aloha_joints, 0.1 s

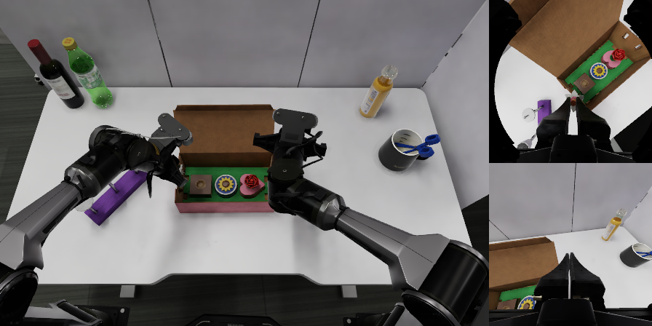R joints 49 98 -67 -71 51 98, 395 -108 235, 86 -14 -50, -17 -99 -1, 0. L joints -24 90 -65 -2 48 20, 334 156 164, 31 -18 -93, -65 -75 -8, 9. Camera -7 -13 853, 45 1 -89, 2 -100 0
[-0.426, 1.566, -1.132, -0.038, 0.829, 0.341, 0.09, 0.851, 1.715, -1.177, -1.237, 0.894, 1.716, 0.00]

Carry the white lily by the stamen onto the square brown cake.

[-0.524, 1.660, -1.159, 0.008, 0.746, 0.262, 0.03, 0.851, 1.715, -1.177, -1.237, 0.894, 1.716, 0.00]
